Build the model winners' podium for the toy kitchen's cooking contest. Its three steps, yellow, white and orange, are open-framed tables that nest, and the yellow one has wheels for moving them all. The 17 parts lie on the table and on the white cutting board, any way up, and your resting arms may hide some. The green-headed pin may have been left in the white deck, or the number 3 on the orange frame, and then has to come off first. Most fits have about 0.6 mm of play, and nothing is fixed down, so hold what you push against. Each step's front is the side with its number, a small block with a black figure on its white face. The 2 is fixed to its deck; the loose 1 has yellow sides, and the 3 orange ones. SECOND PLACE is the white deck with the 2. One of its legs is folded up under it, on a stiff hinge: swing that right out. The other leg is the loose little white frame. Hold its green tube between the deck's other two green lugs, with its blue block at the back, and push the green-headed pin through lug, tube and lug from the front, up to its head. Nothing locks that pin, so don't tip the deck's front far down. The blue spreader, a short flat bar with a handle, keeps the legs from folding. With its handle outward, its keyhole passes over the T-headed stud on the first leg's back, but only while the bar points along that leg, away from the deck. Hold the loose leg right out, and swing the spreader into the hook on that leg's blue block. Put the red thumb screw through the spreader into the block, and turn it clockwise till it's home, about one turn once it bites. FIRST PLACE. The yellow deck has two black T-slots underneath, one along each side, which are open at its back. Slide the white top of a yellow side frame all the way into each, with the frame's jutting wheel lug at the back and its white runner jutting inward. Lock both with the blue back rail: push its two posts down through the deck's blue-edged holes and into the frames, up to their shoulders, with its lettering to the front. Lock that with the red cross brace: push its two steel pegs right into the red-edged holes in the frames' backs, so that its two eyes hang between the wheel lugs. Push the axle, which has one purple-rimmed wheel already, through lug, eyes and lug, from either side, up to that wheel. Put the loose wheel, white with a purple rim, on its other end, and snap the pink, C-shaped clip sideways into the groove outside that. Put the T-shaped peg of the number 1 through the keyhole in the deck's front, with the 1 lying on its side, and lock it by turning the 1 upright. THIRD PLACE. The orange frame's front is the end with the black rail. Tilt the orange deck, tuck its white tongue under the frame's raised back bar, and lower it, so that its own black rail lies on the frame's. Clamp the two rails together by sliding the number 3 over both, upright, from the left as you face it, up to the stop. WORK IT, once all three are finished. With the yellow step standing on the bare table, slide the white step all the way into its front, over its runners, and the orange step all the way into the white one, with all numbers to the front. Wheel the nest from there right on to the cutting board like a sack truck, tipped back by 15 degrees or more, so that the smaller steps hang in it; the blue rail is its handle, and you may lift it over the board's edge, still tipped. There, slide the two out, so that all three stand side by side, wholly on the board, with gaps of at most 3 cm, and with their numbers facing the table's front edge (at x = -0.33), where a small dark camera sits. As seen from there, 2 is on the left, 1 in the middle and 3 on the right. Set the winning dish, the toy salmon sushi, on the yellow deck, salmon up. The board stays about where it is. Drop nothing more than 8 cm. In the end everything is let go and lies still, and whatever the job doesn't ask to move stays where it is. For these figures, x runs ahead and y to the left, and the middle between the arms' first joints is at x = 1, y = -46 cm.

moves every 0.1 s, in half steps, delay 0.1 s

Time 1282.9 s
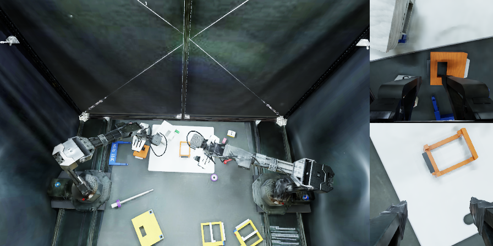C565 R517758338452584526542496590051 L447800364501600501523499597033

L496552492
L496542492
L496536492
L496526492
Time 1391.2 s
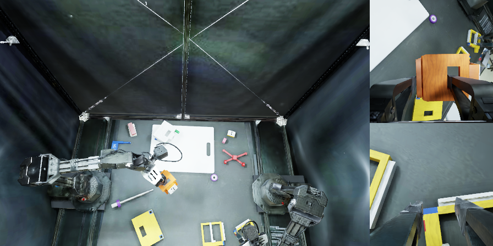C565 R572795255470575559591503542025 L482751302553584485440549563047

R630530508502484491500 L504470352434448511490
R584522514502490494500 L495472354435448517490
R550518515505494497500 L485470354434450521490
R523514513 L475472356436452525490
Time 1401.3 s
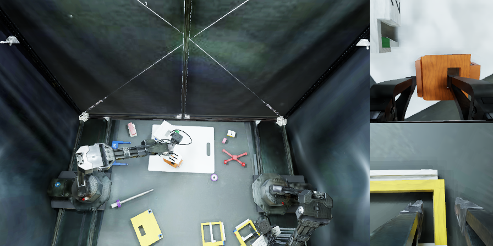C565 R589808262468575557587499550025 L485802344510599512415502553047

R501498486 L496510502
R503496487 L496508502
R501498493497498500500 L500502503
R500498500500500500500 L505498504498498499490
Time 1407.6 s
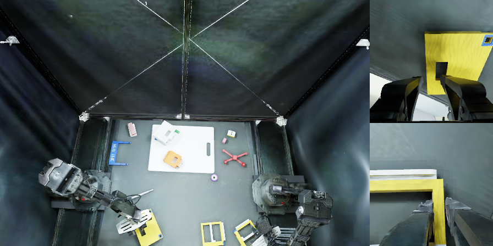C565 R589807262468575557587499550009 L450799252500596471412486454028

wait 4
L494510498500500503500
L489520494501500506500
L489528494
L492530491
L491530492
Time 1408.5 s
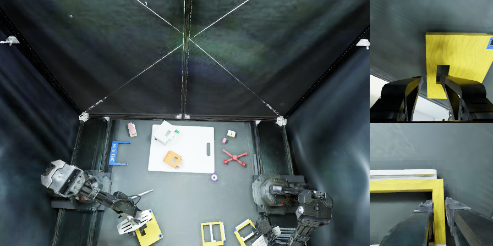C565 R589807262468575557587499550009 L450802252498596471413484453028

L489530491
L488526496
L487522497
L488514498502502501472
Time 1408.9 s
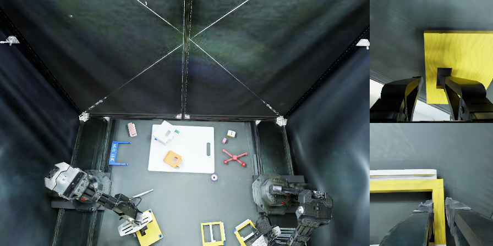C565 R589807262468575557587499550009 L450806250498595470413484453028

L489510501502502501472
L490506502502502501484
L489506501502502501483
L489506501502502501483
L490506502
L489506501
L489506501
L489506501
L490506502
L487506503
L489506501
L489506501
L493504505
L496502505500500500490
L496502505
L496502505
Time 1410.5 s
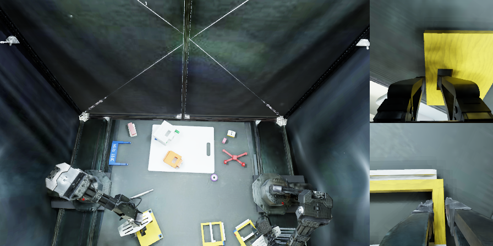C565 R589807262468575557587499550009 L450806250498595470413484454018

L496504505
L495502503
L496502505
L496504505
L497502503
L495504506
L496504505
L495502503
L495504506
L493504505
L496502505
R502492504 L491494505
R502482510503498500493 L487484503501502498490
R503466497498498499493 L499460504501500496490
R502454488497498500493 L513440506501500493490
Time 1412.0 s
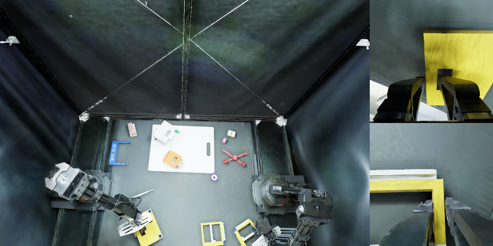C565 R589806262468575558587498550009 L449805250498596471413484454018

R500456487 L537442517504506483490
R500462490 L556448530507512472490
R501476493 L576480559514522460490
R502486494 L592502580522530451490
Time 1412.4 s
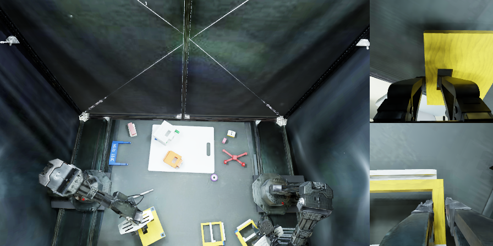C565 R589800261468576557586498550009 L453798252503596473410491457018

R501492493 L606506591527536445490
R502494491 L610506597531540443490
R502494491 L604498594535544444490
R502496494 L601492592538546443490
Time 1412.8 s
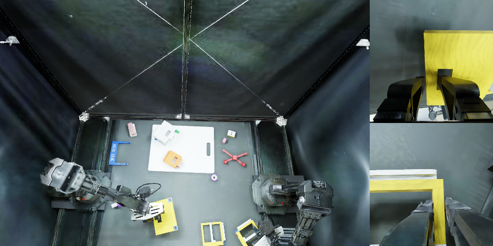C565 R589799261468576557586498550009 L471798266529594483406526478018

R501496493 L593486586541546446490
R501496493 L587482580542548449490
R496492492 L577474573543550450490
R492488491 L570472569545550451490
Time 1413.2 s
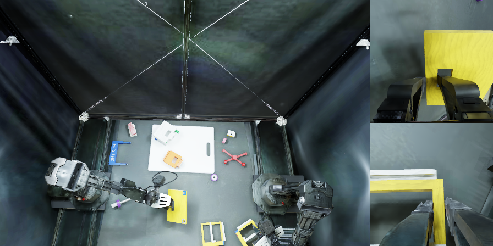C565 R589799261468576557586498550009 L490795283558581493421559518018

R478464482494498501493 L562470560546552452490
R467442474493496499493 L554474554548552457490
R447412467491496498493 L546480545550554458490
R434394464491494498493 L539484537548554459490
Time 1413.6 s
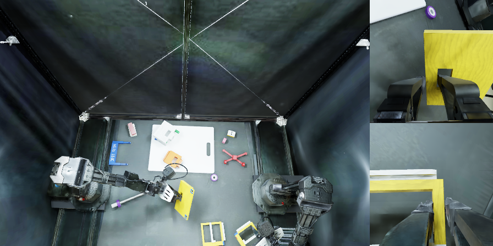C565 R585793258468577555585498553009 L502790294576564492450565557018

R411404467489494501493 L527492530547556461490
R395420464487492500493 L521494525547556461490
R373454466489488501493 L509498515546558462490
R356478471490486502493 L502498507544560461490
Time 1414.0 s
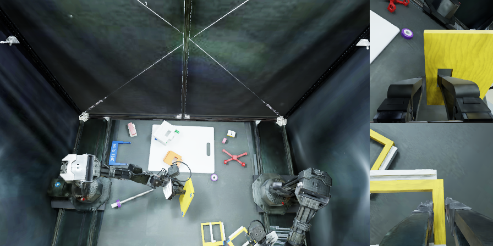C565 R571779253467580549581498558009 L508789299585549482488551585018

R346494481491484505493 L490498500541560462490
R340498491492484507493 L480498496538560459490
R337496504494484508493 L469496490534558458490
R338494516497484510493 L459498487528558459490
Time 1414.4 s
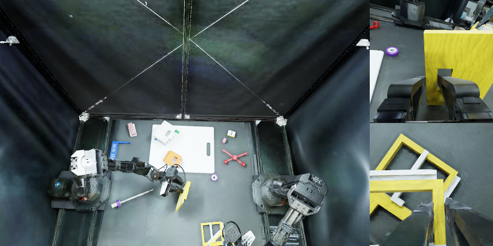C565 R546779250462582543575500566009 L507789300585537463530523592018

R340488530498482512493 L466492491522546464490
R344488541501482511493 L477486494517536470490
R350498548503484513493 L488484496508522481490
R358508555504486514493 L494484498503510487490
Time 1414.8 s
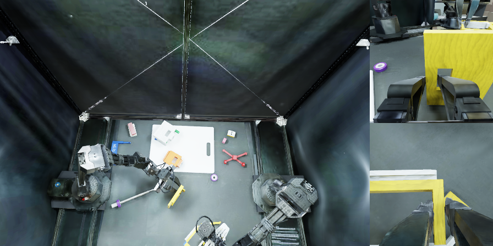C565 R523780255456581539568501573009 L502789299580529447555504584018

R375538553507486513493 L498488499501504493490
R387562550507488513493 L500488500
R415582547507488508493 L499490502
R435592545505488504493 L502488501
